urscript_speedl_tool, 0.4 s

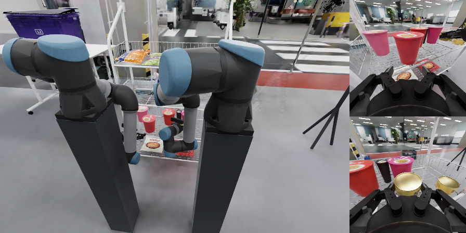R 72 780 1015, 48 37 80, 86 -1 -51, 71. L -262 813 972, 53 41 74, 81 1 -59, 85. Camera 323, 0 57 82, 100 0 0

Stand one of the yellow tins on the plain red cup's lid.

speedl(in_tool([0.013, -0.047, -0.031, 0.18, 0.01, -0.07]), a=5) # right
rq_move(162) # right
speedl(in_tool([0.000, 0.000, 0.000, 0.00, 0.00, 0.00]), a=5) # left
rq_move(0) # left
